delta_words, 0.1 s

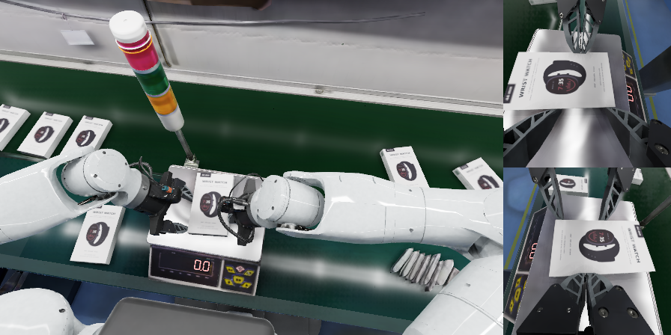R -49 665 189, -48 86 16, 15 -10 98, 0. L -162 669 195, 50 87 -5, -7 -1 -100, 67. Camera 791, 0 90 44, 100 0 0

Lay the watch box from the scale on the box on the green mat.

R left 10 up 22 near 2 tipleft 1 open 1 L left 1 up 24 near 3 cw 1 tipright 1 open 1
